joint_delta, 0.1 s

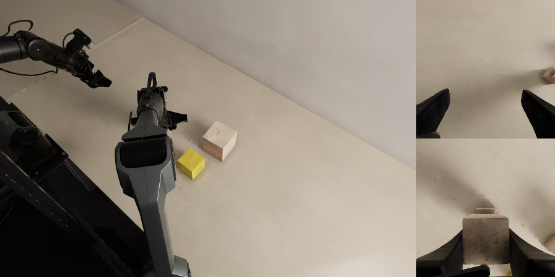R joints 52 120 -85 -1 42 3, 308 58 79, 22 23 -95, 73 -68 0, 49. L joints 1 62 -36 -8 34 11, 269 291 187, 58 -5 -81, -9 -100 1, 99. Camera -21 -427 837, 43 38 -82, 67 -75 0

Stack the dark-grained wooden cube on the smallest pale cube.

R495520474507491473456 L497498496505503493501
